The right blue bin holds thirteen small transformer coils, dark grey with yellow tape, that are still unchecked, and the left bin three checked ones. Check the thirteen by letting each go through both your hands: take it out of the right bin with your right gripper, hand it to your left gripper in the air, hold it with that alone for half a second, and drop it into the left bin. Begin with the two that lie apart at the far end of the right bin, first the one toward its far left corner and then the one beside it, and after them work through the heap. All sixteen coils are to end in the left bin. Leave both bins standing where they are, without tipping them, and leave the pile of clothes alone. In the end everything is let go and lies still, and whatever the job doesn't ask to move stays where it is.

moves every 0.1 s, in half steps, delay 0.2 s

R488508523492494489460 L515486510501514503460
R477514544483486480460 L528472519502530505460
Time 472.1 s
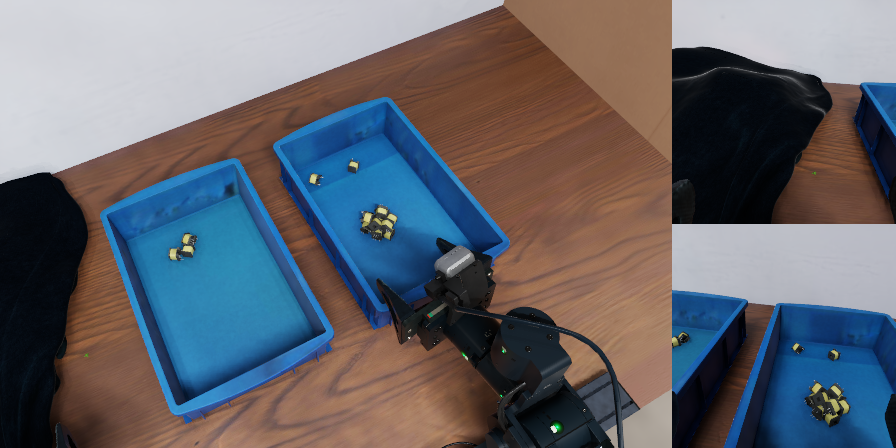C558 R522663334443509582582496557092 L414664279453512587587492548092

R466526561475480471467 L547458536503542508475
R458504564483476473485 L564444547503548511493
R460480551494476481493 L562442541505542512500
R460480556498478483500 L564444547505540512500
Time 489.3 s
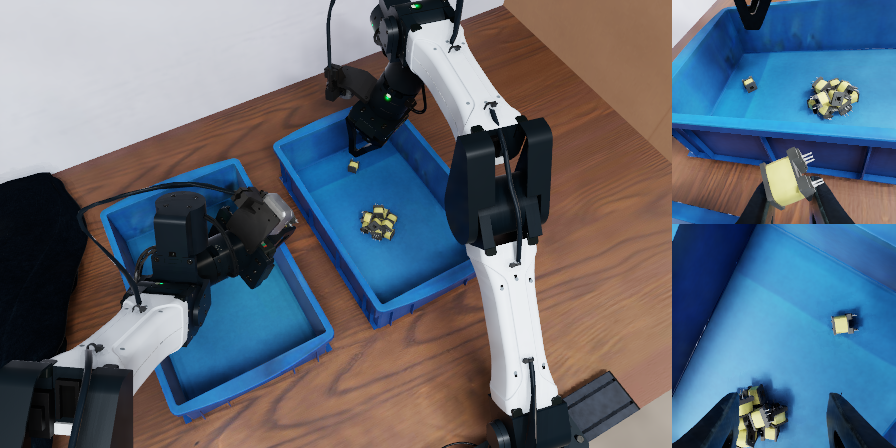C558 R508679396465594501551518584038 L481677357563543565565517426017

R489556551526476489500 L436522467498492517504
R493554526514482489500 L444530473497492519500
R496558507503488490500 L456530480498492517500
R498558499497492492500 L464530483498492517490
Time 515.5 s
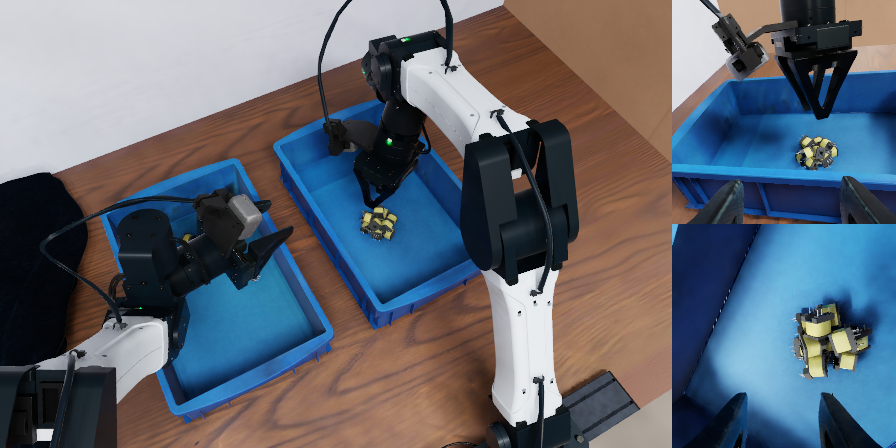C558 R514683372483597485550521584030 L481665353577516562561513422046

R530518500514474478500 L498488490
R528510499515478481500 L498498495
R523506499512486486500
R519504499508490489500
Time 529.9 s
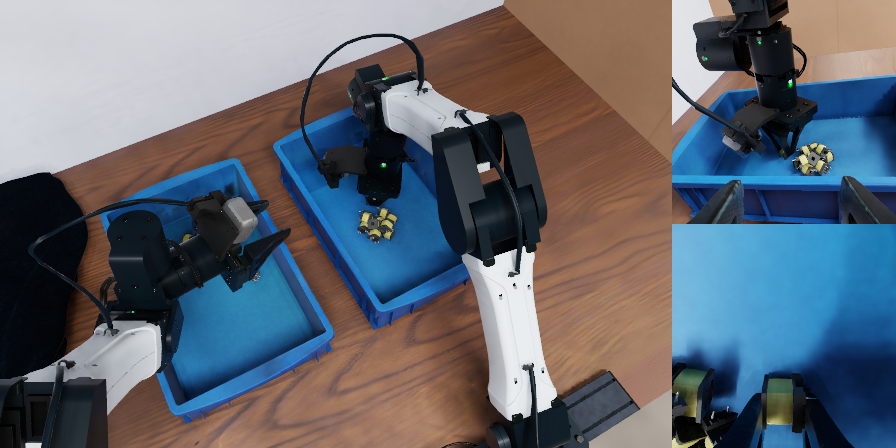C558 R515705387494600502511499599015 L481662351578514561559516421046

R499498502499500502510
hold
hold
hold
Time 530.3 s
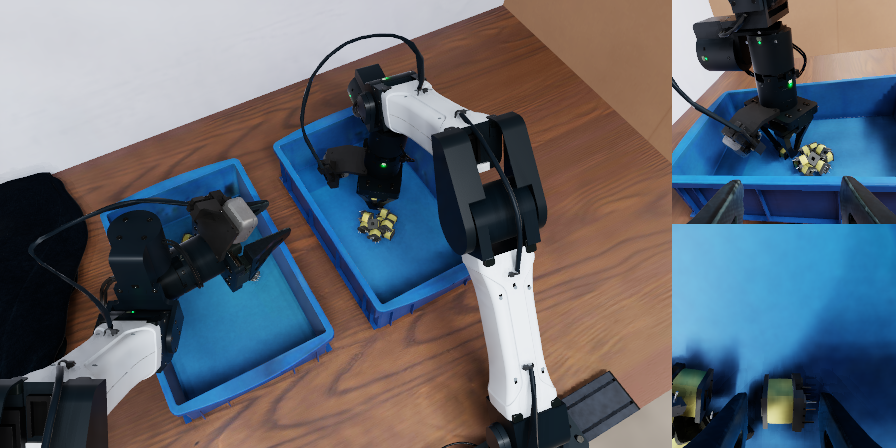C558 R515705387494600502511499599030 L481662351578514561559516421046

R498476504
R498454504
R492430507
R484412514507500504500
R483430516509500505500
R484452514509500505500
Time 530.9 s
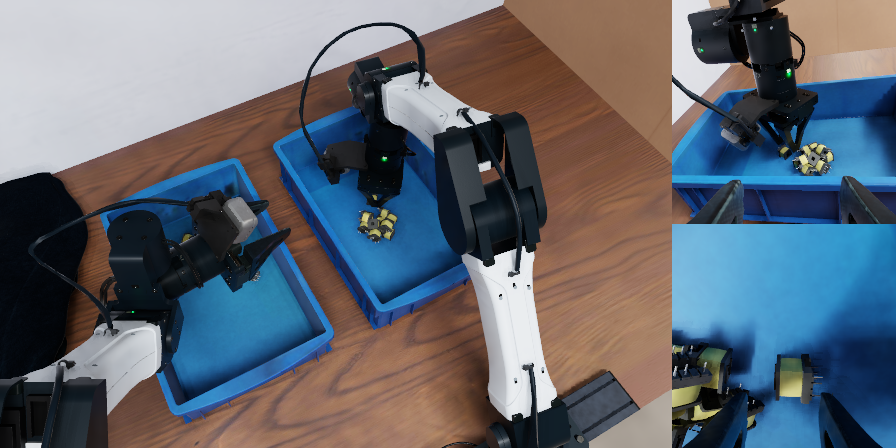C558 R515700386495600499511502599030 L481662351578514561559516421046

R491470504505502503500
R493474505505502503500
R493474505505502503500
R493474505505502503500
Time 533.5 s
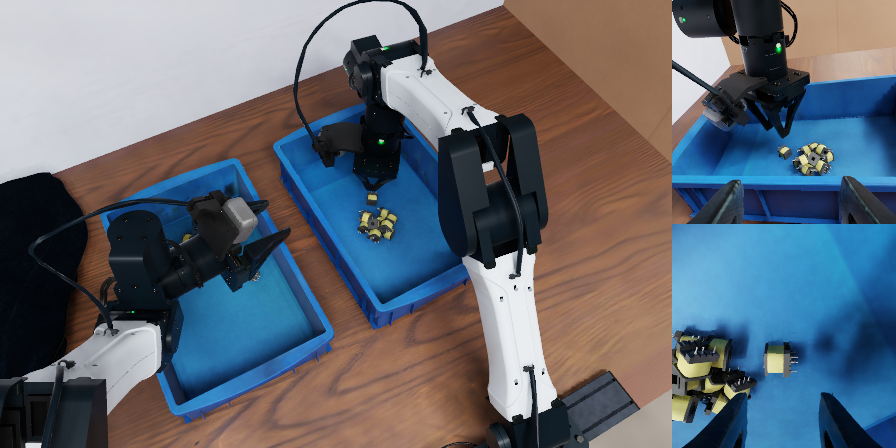C558 R514693387493600502511499599030 L481662351578514561559516421046

R535500437493536505500
R536504440494538503500
R532510438492538503500
R527532457488528501500
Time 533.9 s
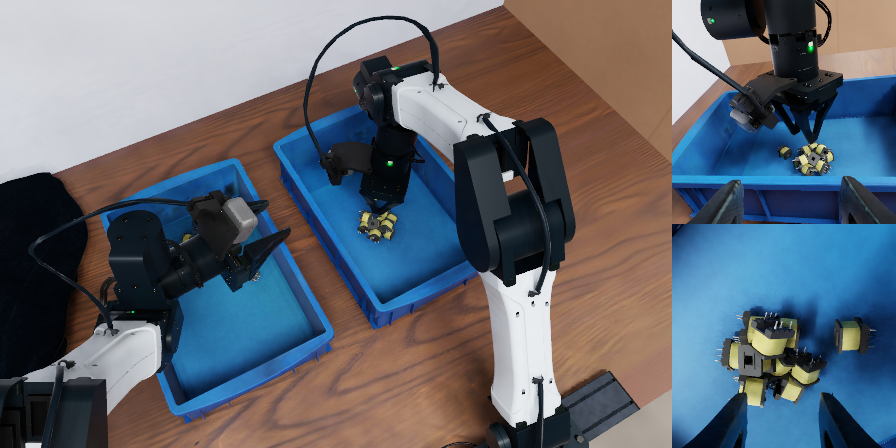C558 R516693376491600498522504597030 L481662351578514561559516421046

R520546479489518499500
R516546495492512498500
R515548497492508498500
R513554498492506498500
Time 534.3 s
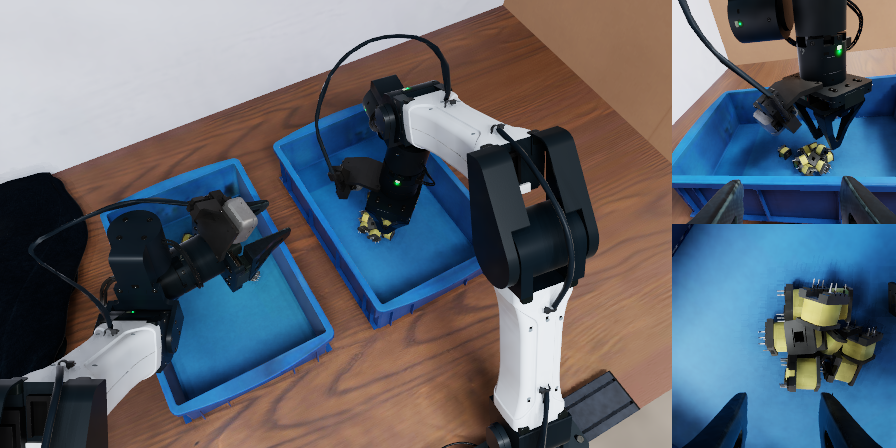C558 R519695369490599496533507594030 L481662351578514561559516421046

R513556496490504497500
R508538502496502495500
R500520509501498494500
R502516510
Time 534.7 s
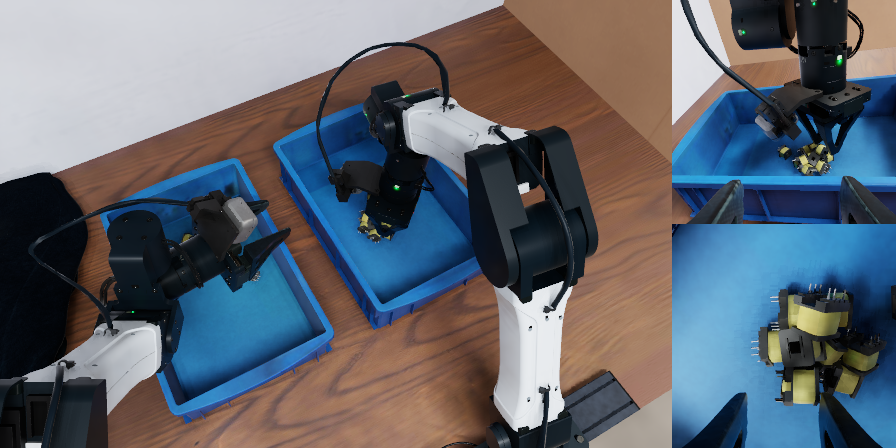C558 R518697369490599497534506594030 L481662351578514561559516421046

R504516509
R505516507
R504516509
R504516509
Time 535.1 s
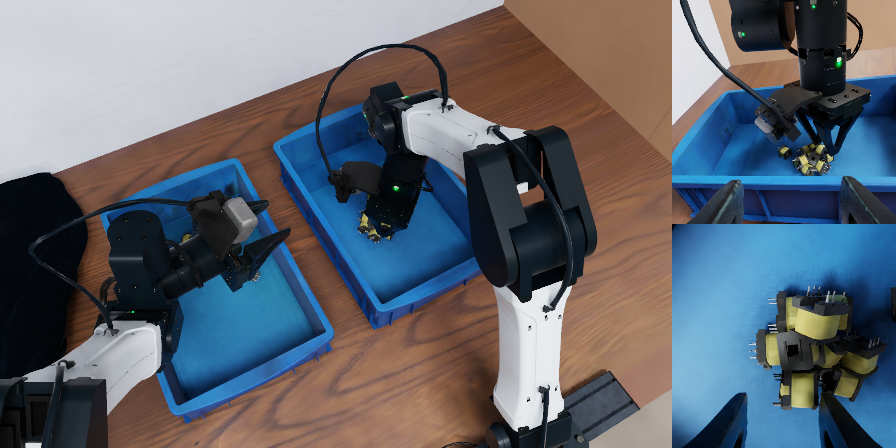C558 R518698370490599498534506594030 L481662351578514561559516421046

R504516509
R504516509
R503514506
R502508505
R500502504
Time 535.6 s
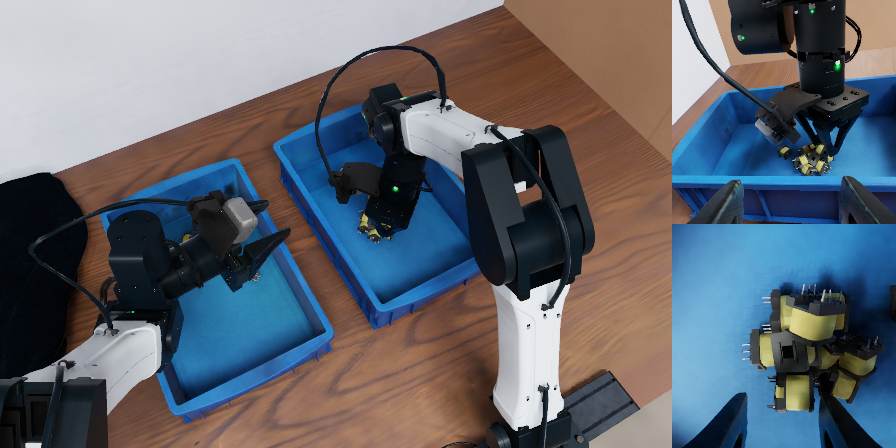C558 R519699370492600498534505594030 L481662351578514561559516421046

hold
hold
hold
hold
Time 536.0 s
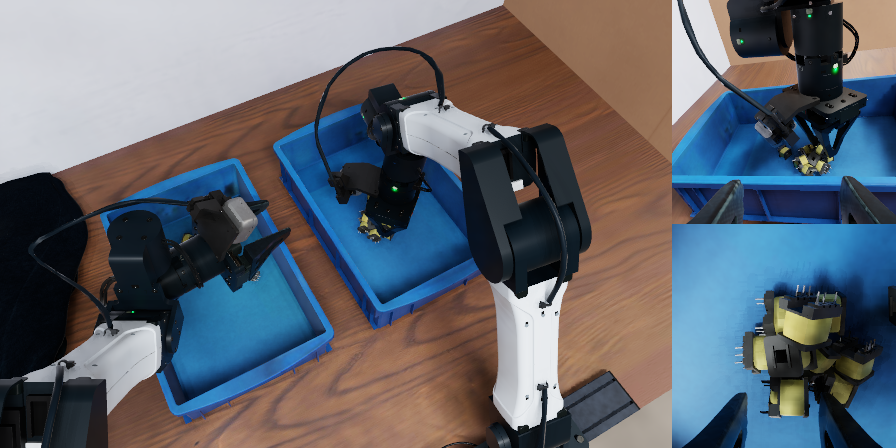C558 R519700371492600498534505594030 L481662351578514561559516421046

R500500500500500500479
R500500500500500500479
R500500500500500500490
R500500500500500500495
R500500500500500500495
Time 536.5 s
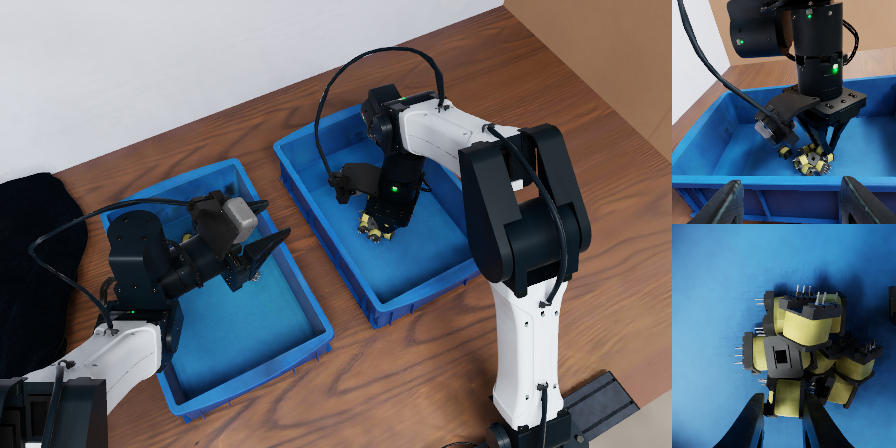C558 R519700371492600498534505594015 L481662351578514561559516421046

R500500500500500500495
R503480499493512510505
R506460501486524518500
R497434501481534524500
R495418502479542527500
R476414503480542530500
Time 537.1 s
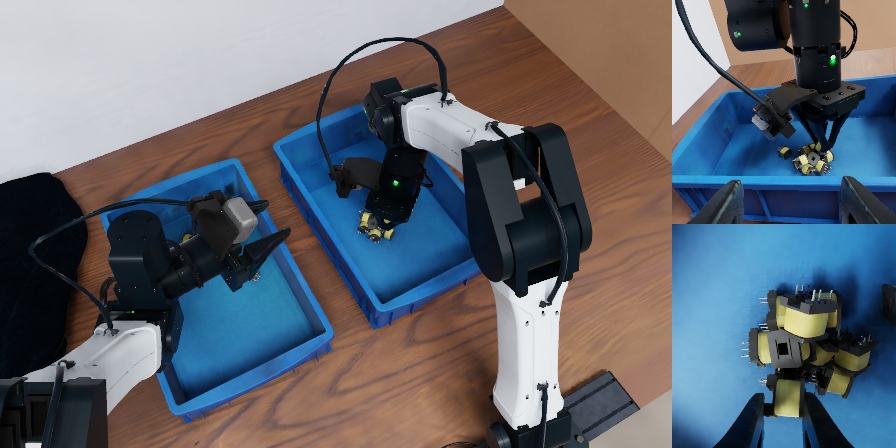C558 R519696371489599495538509592015 L481662351578514561559516421046

R461416502479540532500
R463440501482532527500
R462450500481530524500 L522510518
R460454495479532523500 L543522534
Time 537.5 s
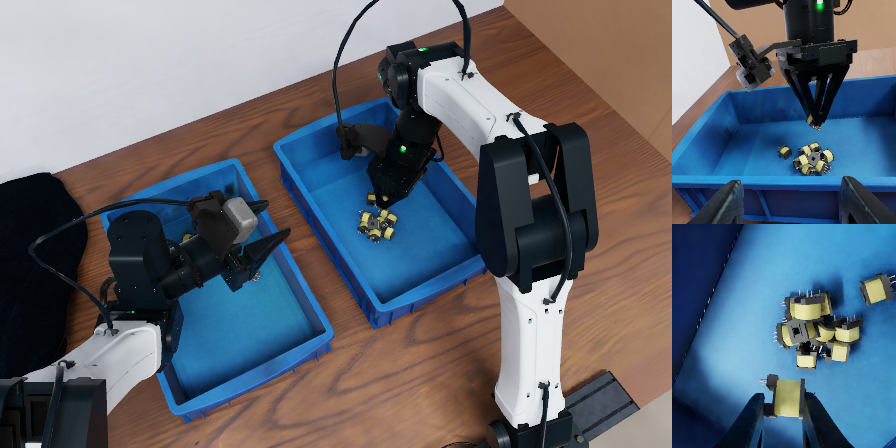C558 R516682372476597489552522583015 L481662351578514561559516421046

R459454497480530521500 L552528543
R459452497481530524500 L565546548494502499500
R459452497479530523500 L567550553492502498500
R460456495479530523500 L564546554494500499500
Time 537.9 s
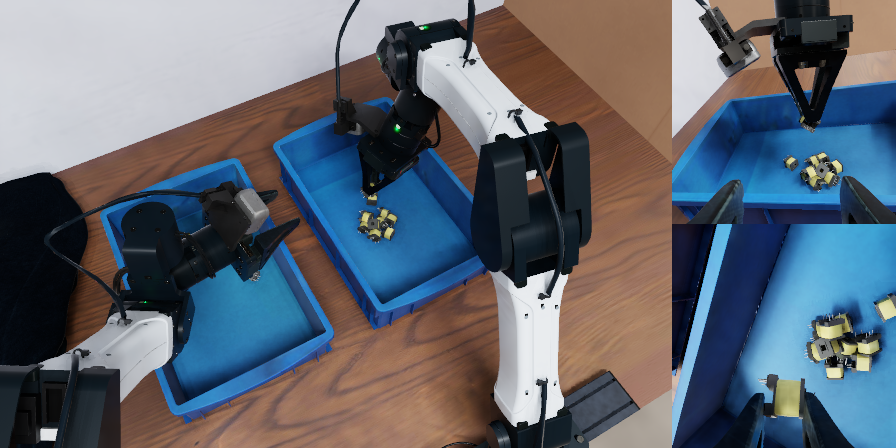C558 R511674373466593486560533573015 L485662355578513561559519421046

R469470495484522519500 L567544553494500499500
R480484492487514511500 L563542548494498499500
R488492489489508508500 L558540544491498500500
R491494491491504504500 L551540536491498500500
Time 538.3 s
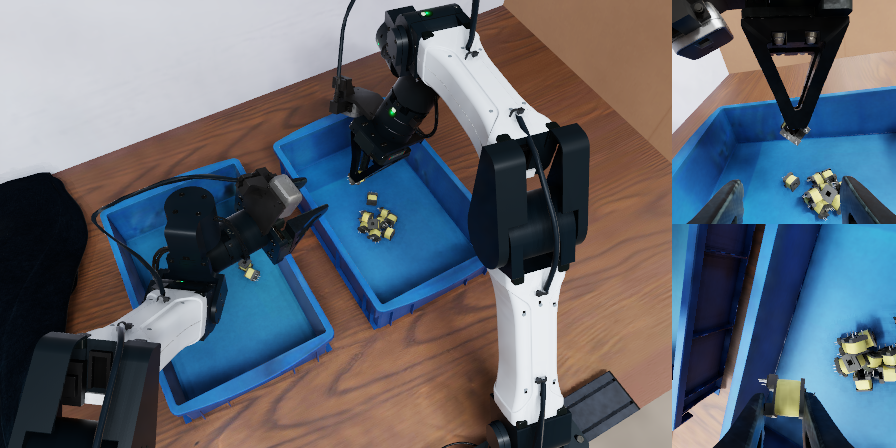C558 R506669374457589485565542564015 L494665364579512561558520421046

R493494492493504505500 L535534523493500501500
R493496492495502506500 L531534518493500501500
R495496493495502504500 L531534518491500500500
R497498494 L534536518491500500500
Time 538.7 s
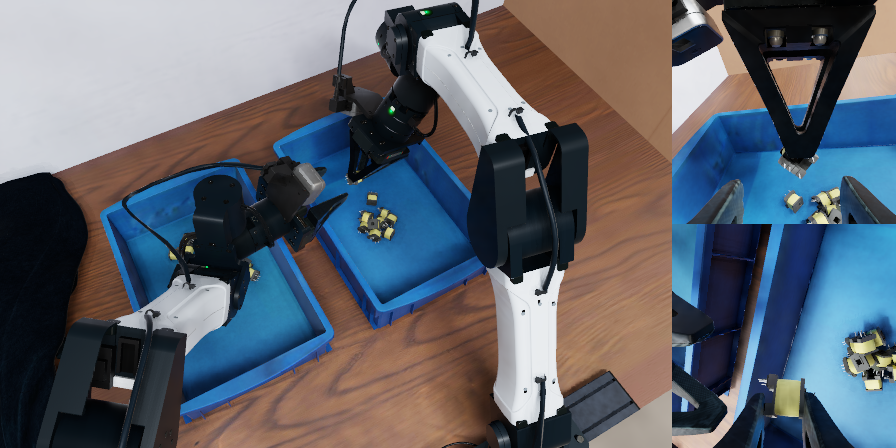C558 R506668373455588484566544561015 L500667369578512561559519421046

R500500496 L536538514491502500500
L532538512491502500500
L530536511493502501500
L530536511493502501500
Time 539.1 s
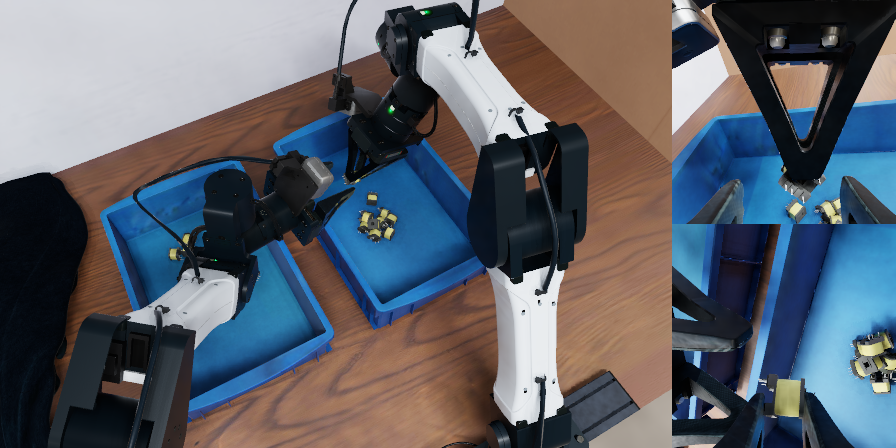C558 R505668373454587483565546560015 L503667371578512562559519422046

L530536511493502501500
L526536507491502500500
L521536502491502500500
L518534500491502500500
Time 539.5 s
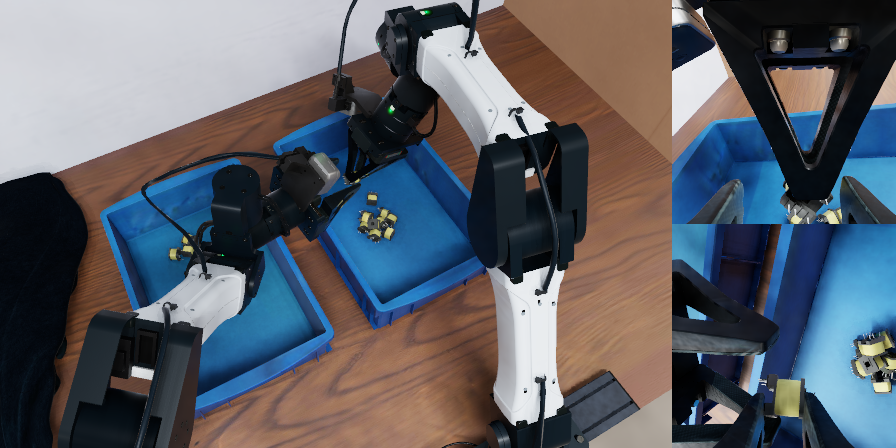C558 R505668373454587483565547560015 L505667373578512562559520422046

L518534500493502501500
L518534500493502501500
L518534500493502501500
L516530499493502501500
L509518500
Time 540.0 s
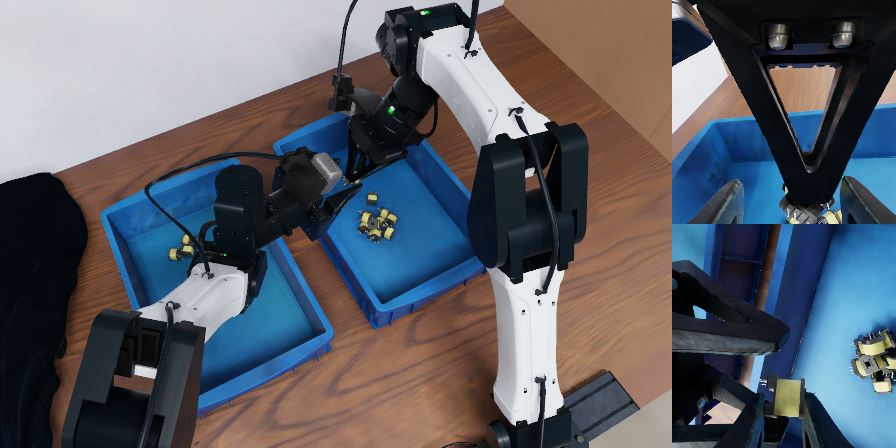C558 R505668373454587483565547560015 L506669373578513562559519422046

L502504501
hold
hold
hold
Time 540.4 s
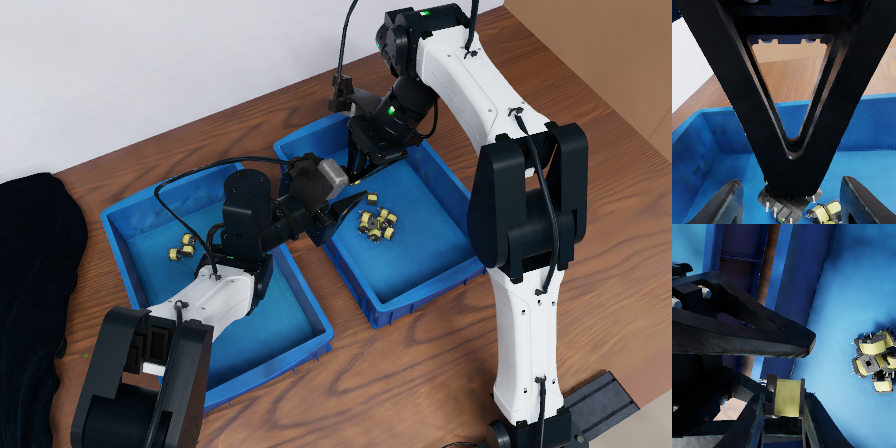C558 R505668373454587483565547560015 L507672373578514561559517421046

L500498500500500500464
L500498500500500500464
L500498500500500500483
hold
hold
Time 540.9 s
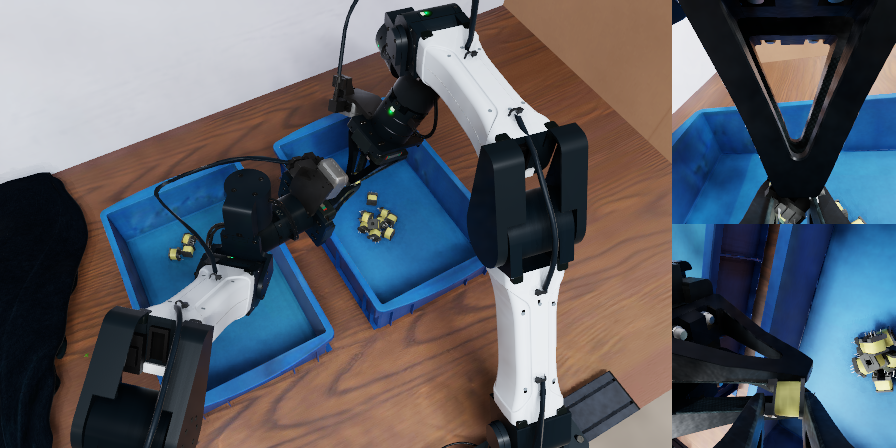C558 R505668373454587482565547560015 L507672373578514561559517421014

hold
L500498500500500500505
hold
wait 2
R500498500500500500514
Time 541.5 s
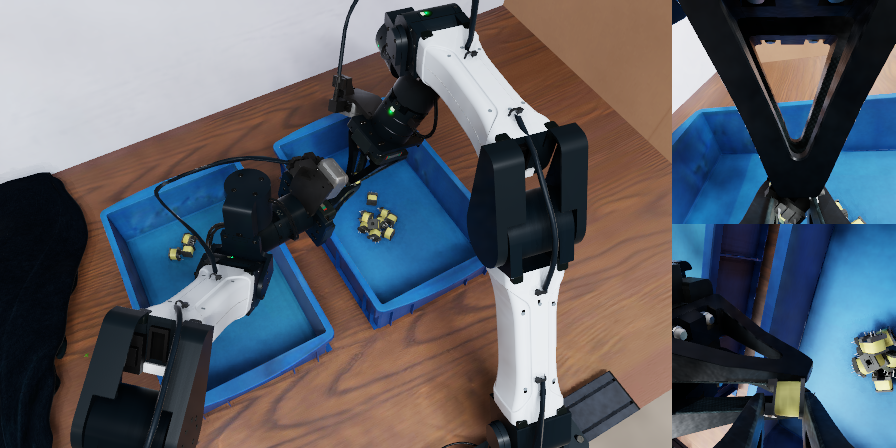C558 R505668373454587482565547560015 L507672373578515561559517421014

R500498500500500500510 L498500499
R507488504 L491506500
R515478506 L485514499
R526486516513492493500 L466512482496496507500
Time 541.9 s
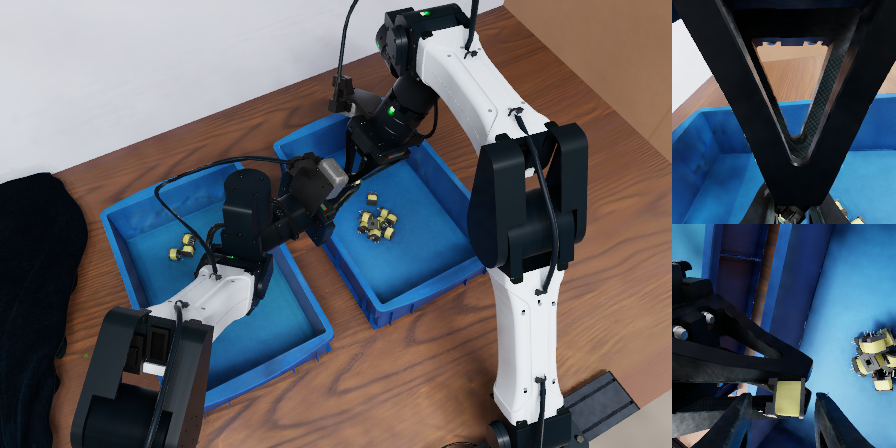C558 R505668372454587482566547559026 L507672373578515561559516421014

R536500530524484488500 L446512465492490516500
R542520524527480483500 L425502450489488521500
R542532515528476481500 L414460449501486521500
R538530501524478481500 L425436461510490519500
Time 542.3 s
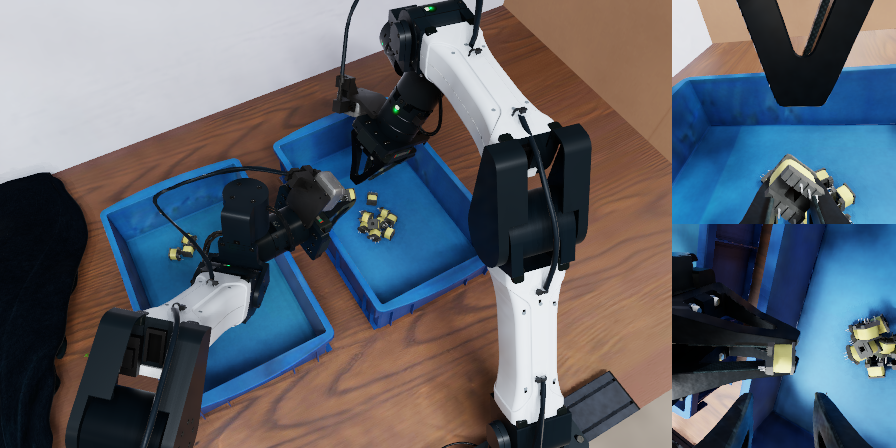C558 R508668373458589483565543563025 L504679369576524560559511420014

R538526497525478482500 L427448458508490520500
R534524495527478483500 L426472452502490522500
R531522493524480483500 L427482451501492519500
R529526492524480481500 L423486453503492520500
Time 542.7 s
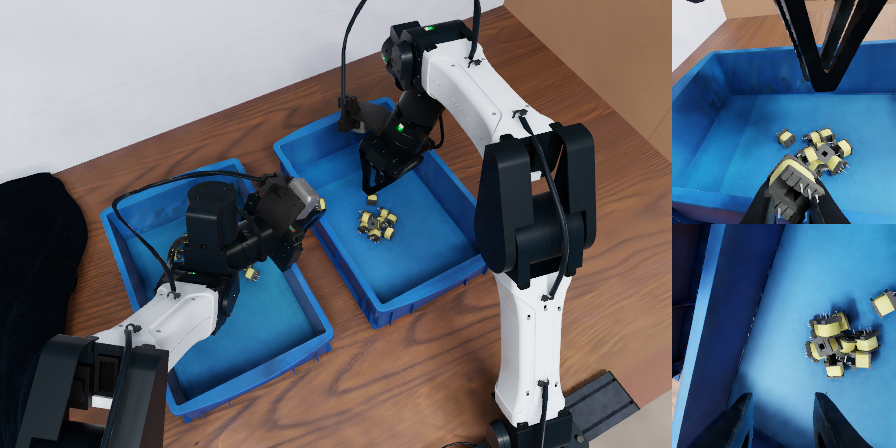C558 R513676373467594488561531573025 L493675362570533563563514423014

R527530491524478479500 L422492450502492522500
R522526491524478481500 L428498451501492521500
R518526491524478481500 L433512456502492522500
R514528494524478481500 L434526457502492522500
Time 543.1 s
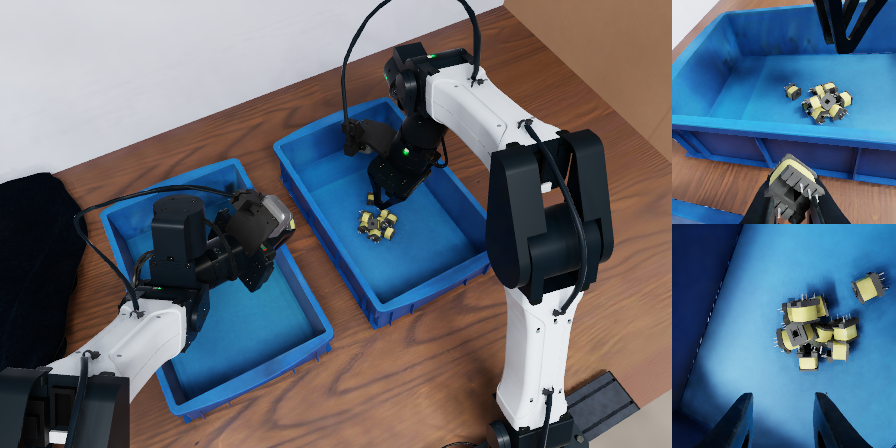C558 R517683371475597496557518580025 L482676355564542565565516426014

R513526493521478482500 L440534460499492520500
R509522496515484485500 L448544466498492521500
R508516502512490490500 L459542474498492521500
R504510505510494494500 L466542478499492520500
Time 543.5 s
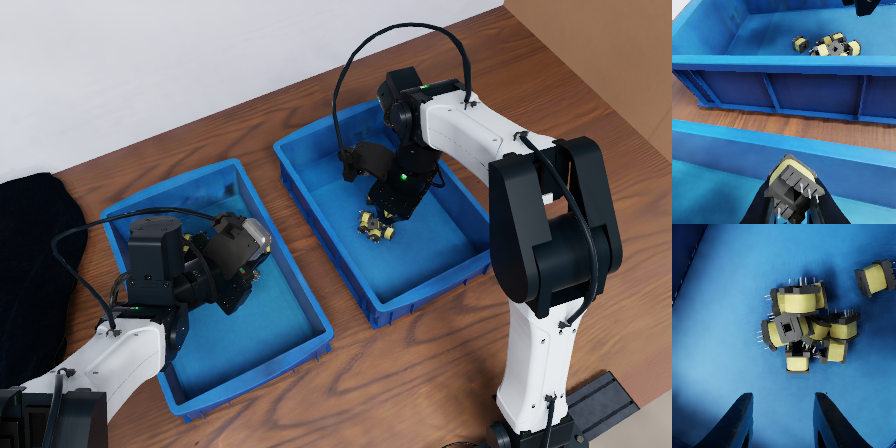C558 R519690369483599502550507586025 L473682349556550566566519428014

R503504504506494497500 L473532483499494515500
R500496504505494498500 L479534484500494513500
R497492505505496498500 L484534487498496512500
R497492505505496498500 L487540486496496512500
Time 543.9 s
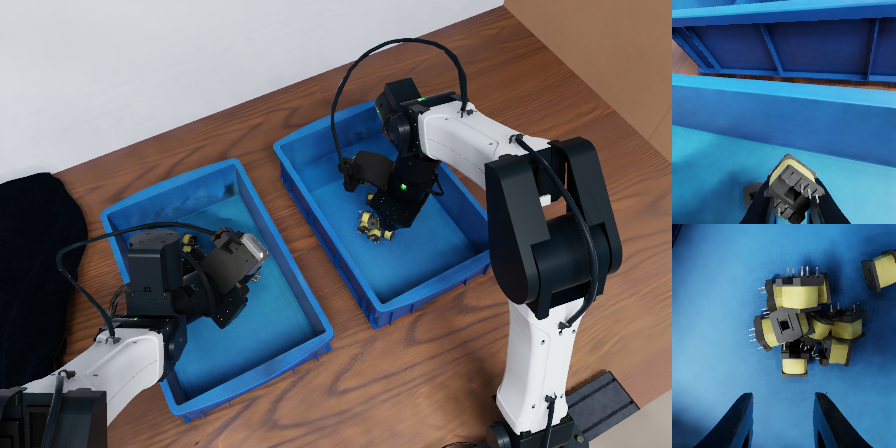C558 R520693369485599504549504587025 L470688347550556566567524430014

R497492505505496498500 L491540486494496511500
R499492506505496498500 L495544484493498510500
R497492505505496498500 L495544484494498508500
R498492504 L498544483494500508500
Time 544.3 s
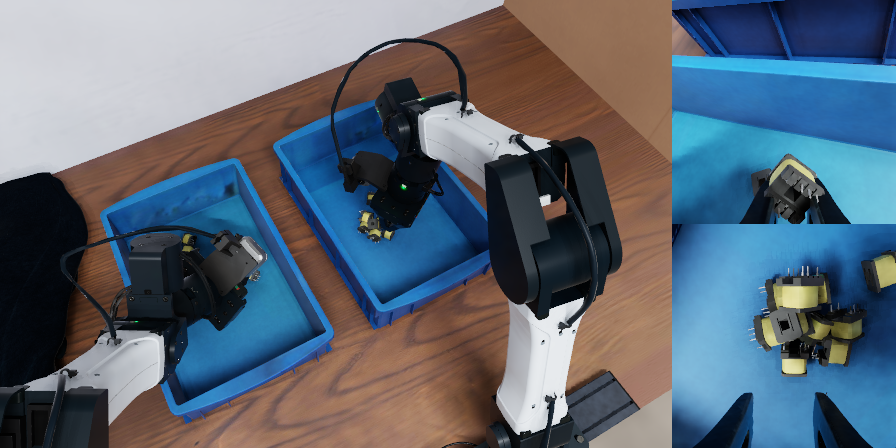C558 R520693369486599504548504588025 L467690348545558568568527432014

R498492504 L500544482494500508500
R499494502 L502536483496500507500
R499496502 L504530484497502505500
L502526483
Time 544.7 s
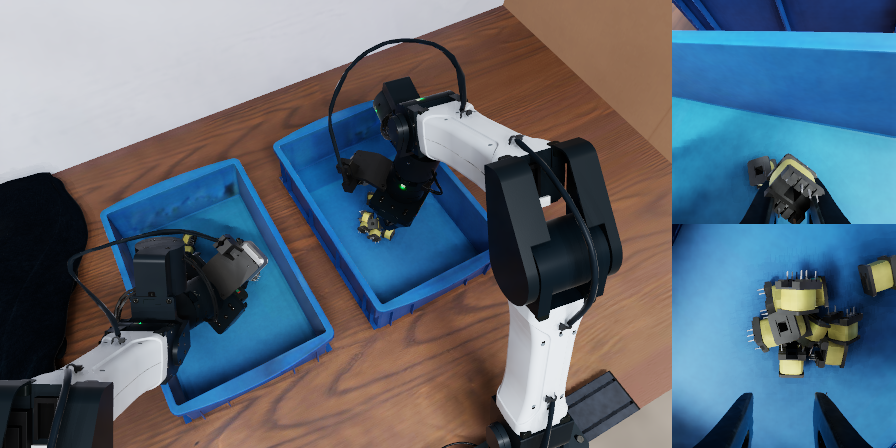C558 R520693369486599505547502588025 L467694347542560568569527433014

L502524483
L502522483
L502522483
L502518488
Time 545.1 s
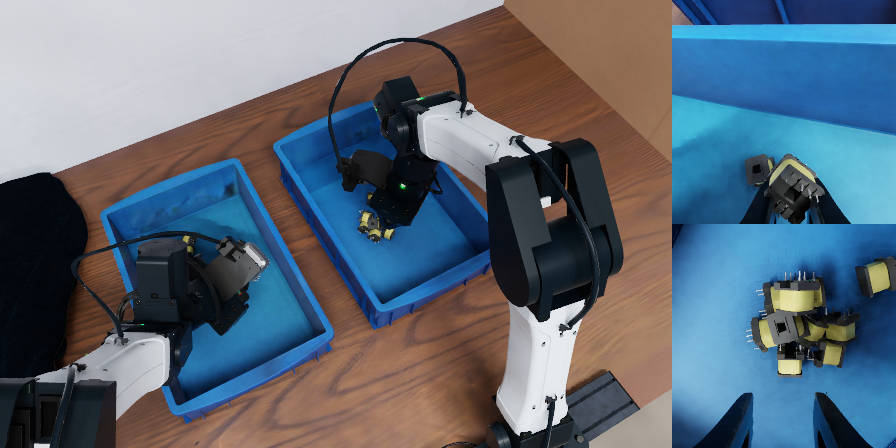C558 R520692370486599506547501588025 L467695347542561568569528433014

L504510493
L502502496
hold
hold
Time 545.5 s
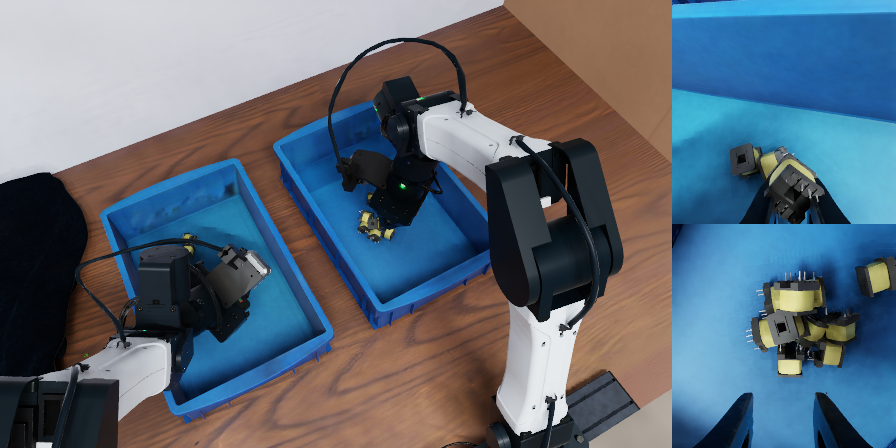C558 R520692370486599506547501588025 L467697345542562566568528432014

hold
hold
R481496519502502501513 L500498500500500500519
R459492540504502502513 L500498500500500500519
R445500550504502502507 L499498502500500500511
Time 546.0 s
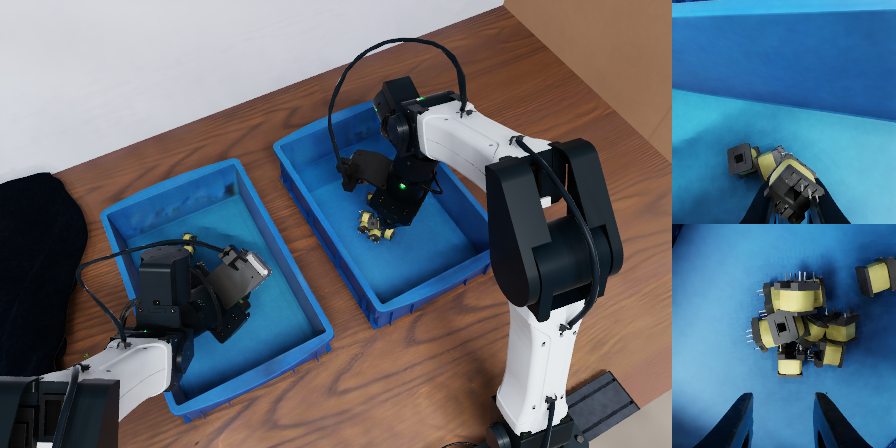C558 R519692370486599506547501588028 L467697345542562566567528431018

R445522546
R468536522490504497500
R492548503487506495500
R506552492488506494500
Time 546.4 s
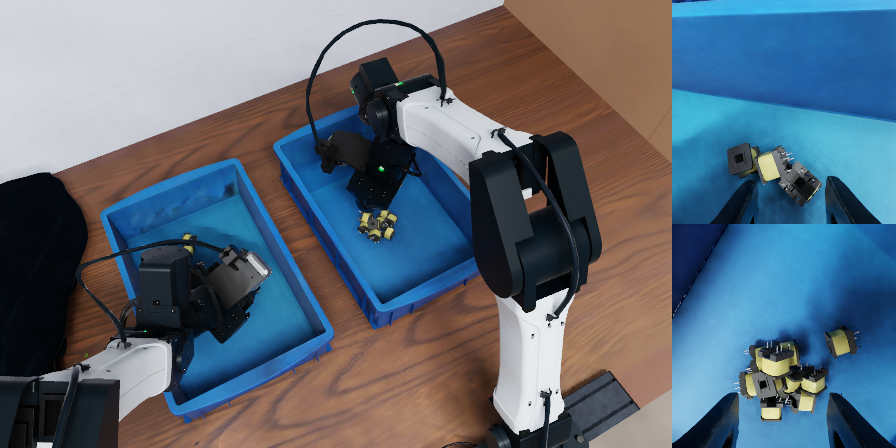C558 R511689377483598511545497589038 L467697345542562566567528431032

R509558487488506494500
R510554485488506494500
R511560483487504495500
R509562487487504495500
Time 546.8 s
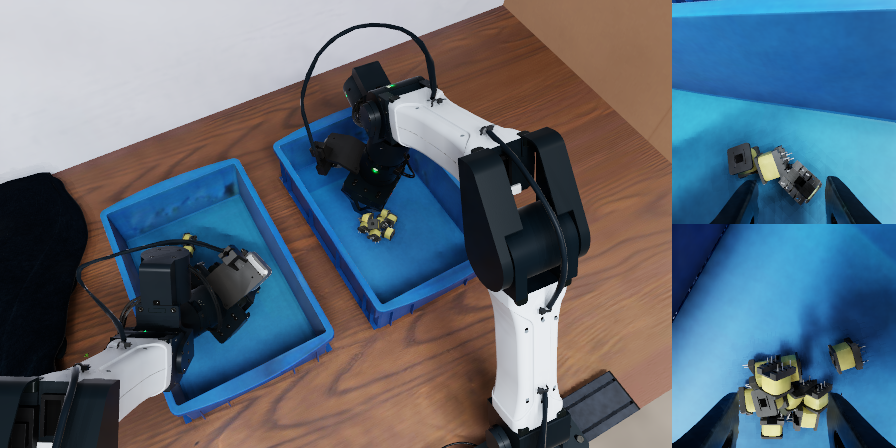C558 R510692377484598510545498589038 L467697345542562566567528431032

R507562486487504495500
R508562484487504495500
R508556484488504496500
R506544488488504496500
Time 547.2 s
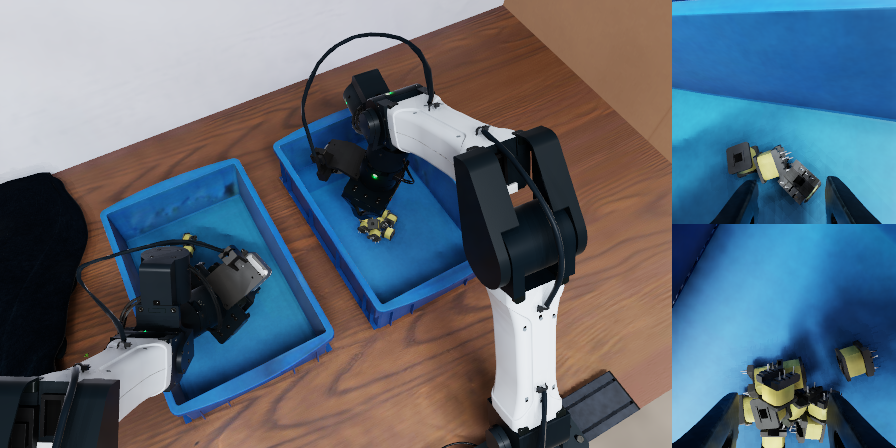C558 R510695377485598509546499589038 L467697345542562566567528431032

R506534492490504497500
R505530494493504496500
R505530494492504498500
R505530494490504497500
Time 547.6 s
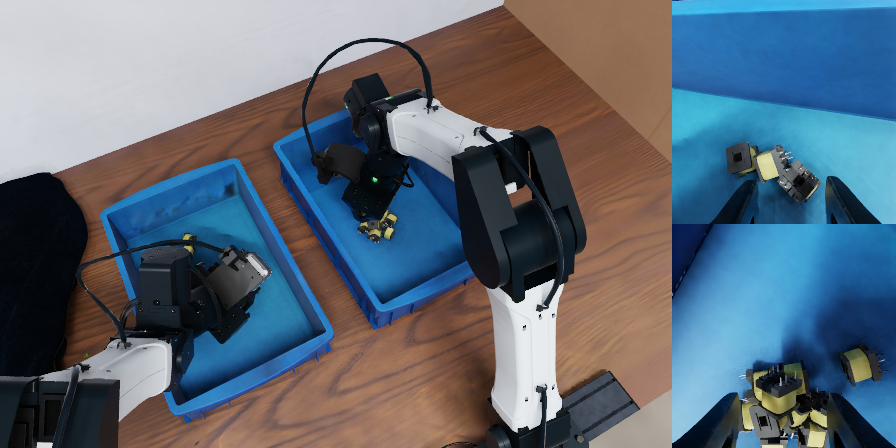C558 R510697377485598510546498589038 L467697345542562566567528431032

R506532492490504497500
R505530494490504497500
R505530494490504497500
R505526494493504496500
R504516497
R503506499
R503504499
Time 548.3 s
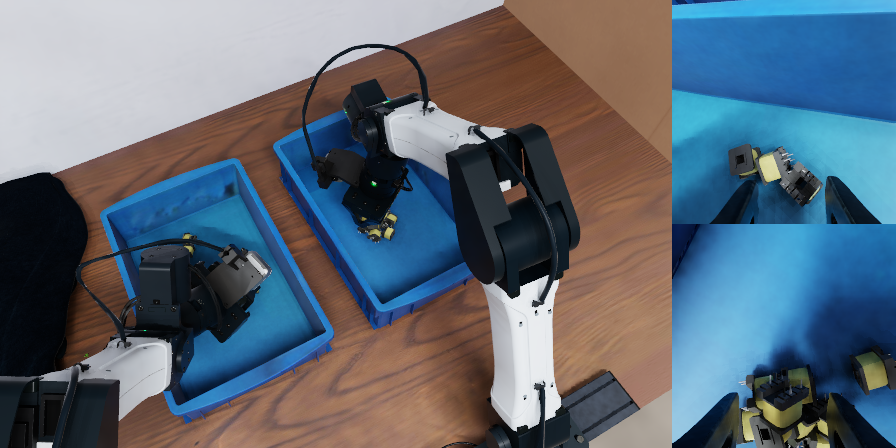C558 R510700376486599507546501589038 L467697345542562566567528431032

hold
hold
hold
R501502498500500500472 L501500498500500500514
R501502498500500500472 L501500498500500500514
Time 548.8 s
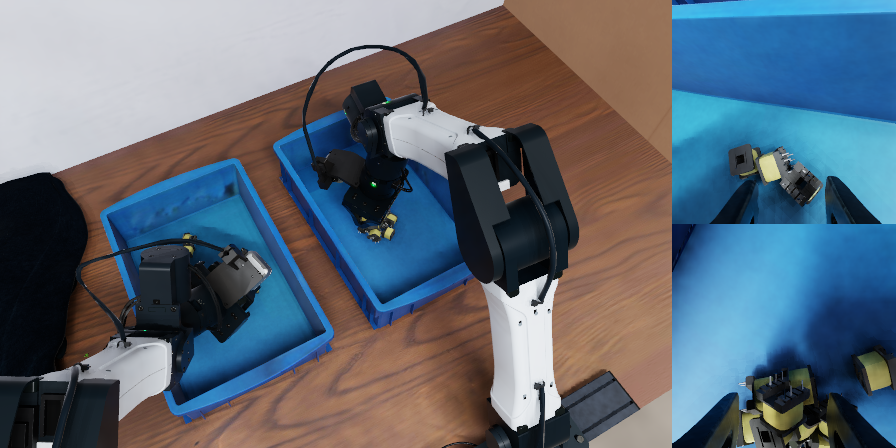C558 R510700376486599507547501588038 L467697345542562566567528431032

R501502498500500500486 L500500500500500500507
hold
hold
hold
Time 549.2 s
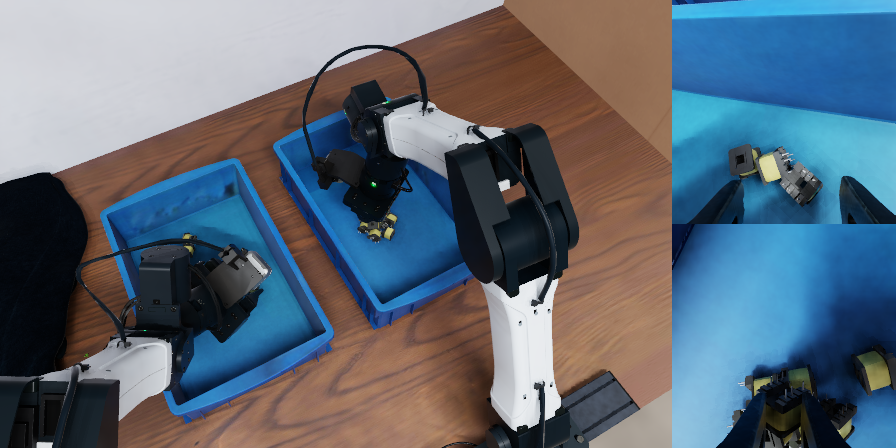C558 R510700376486599507547501588013 L467697345542562566567528431046

R505482498492508507506
R508464497483516516500
R504436497477522522500 L503468504506504489500
R494412511481526528500 L505436507510508480500
R479398514483526532500 L528406515515514472500
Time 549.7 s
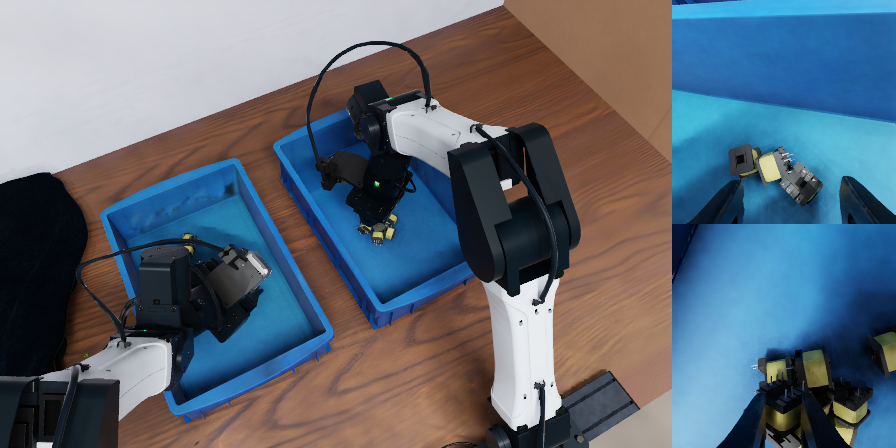C558 R512698373486599499551508586013 L467697345542562566567528431046

R468394510482526534500 L542380524519516467500
R461398507482528535500 L563372535521518464500
R457404505480528535500 L576376540521520464500
R461416502481526533500 L583402541518518466500
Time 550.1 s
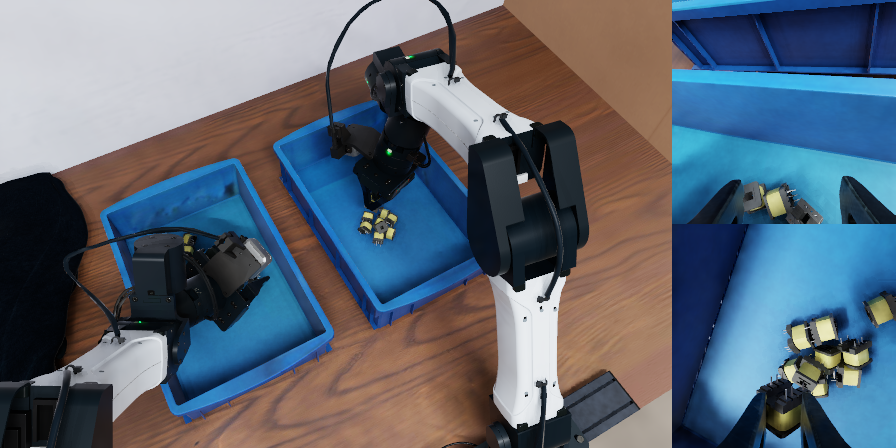C558 R512684373475596490560524576013 L471688348552554567566525429046

R462424503482526531500 L589430537512518468500
R470434502485522528500 L576464531505516473500
R477454506492516520500 L572496531498514474500
R485470508496510516500 L573502538500514473500
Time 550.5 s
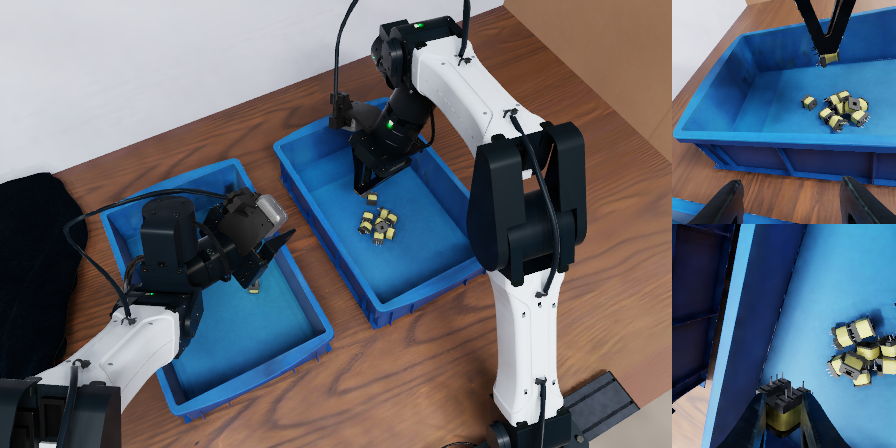C558 R508673372462591483565540565013 L483671357564535568563526427046

R489478508499506511500 L571502537501512476500
R492480507500504509500 L567508532500512475500
R494482508501502507500 L559510530500512478500
R493482510503502508500 L551514527499510479500
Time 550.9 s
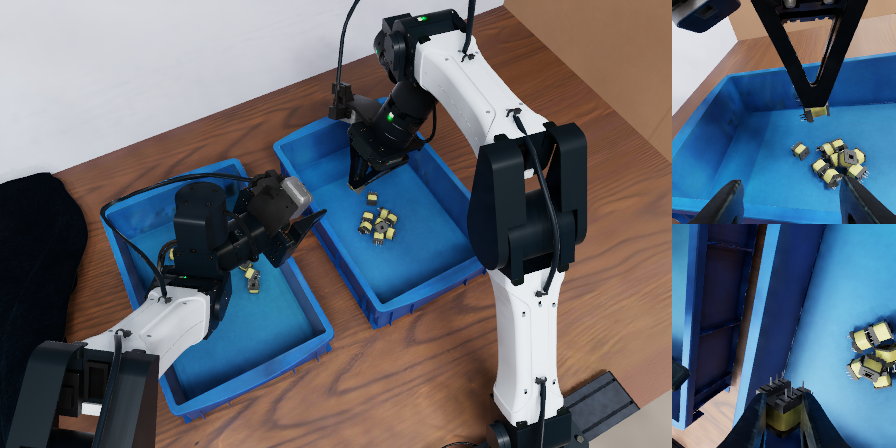C558 R506670372457588482566544560013 L493669364572524565561523424046

R495486509503500506500 L544516520498510483500
R497490505 L530514511495508488500
R499494502 L527510509495506493500
L524508510496504495500
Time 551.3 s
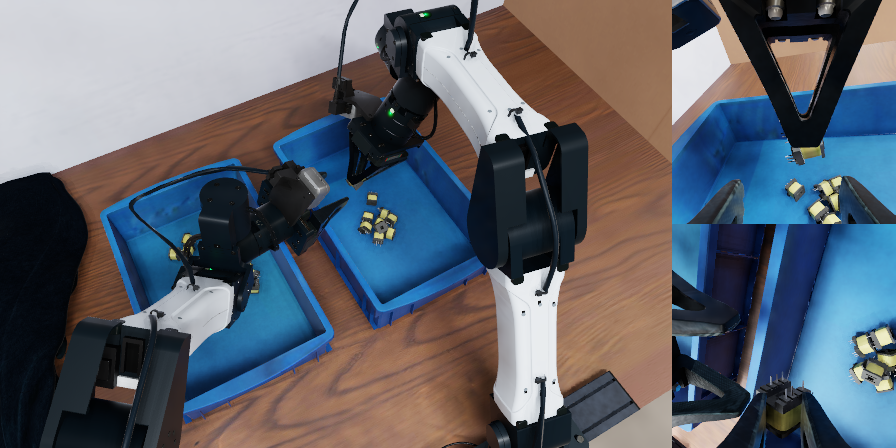C558 R505668373455587483566546560013 L501670369576515563560520422046

L525510508496502495500
L523518508495502497500
L520522508495500497500
L519520512494500499500
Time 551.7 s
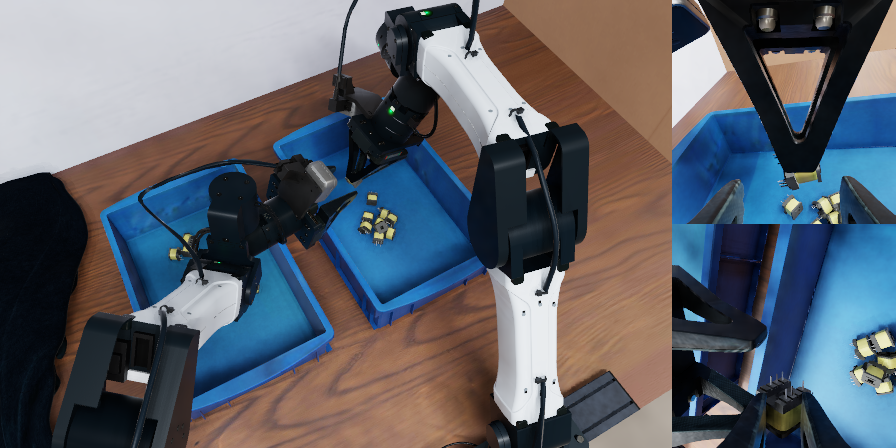C558 R505668373454587483565546560013 L504669371578513562559519422046

L518518514494498499500
L512516511
L508516506
L502518505494498499500
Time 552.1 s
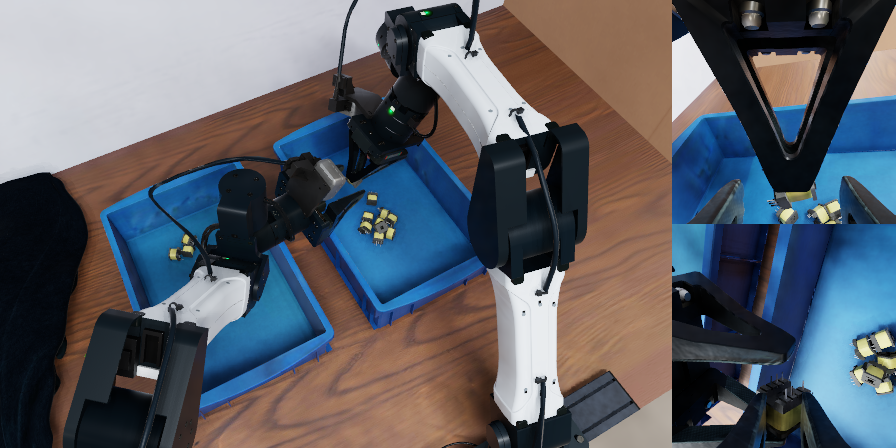C558 R505668373454587483566546560013 L507670372579514560558519421046

L502518505494498499500
L502516505
L500516504
L501516503
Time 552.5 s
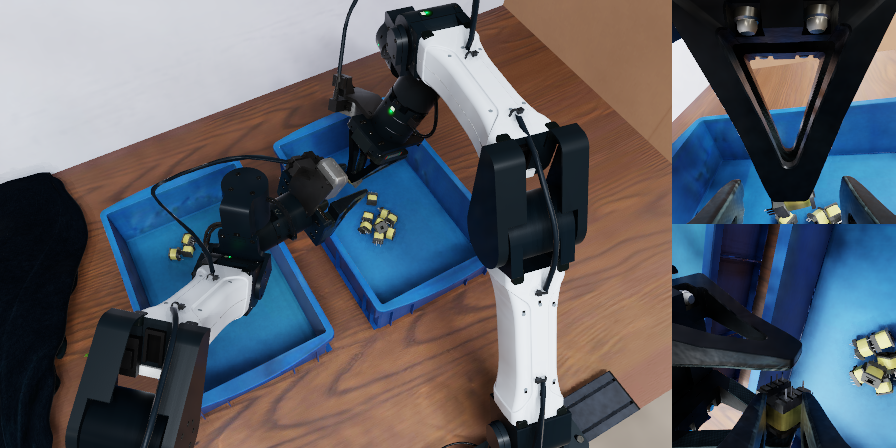C558 R505668373454587483565546560013 L507670372579514560558519420046

L501508503
hold
hold
hold
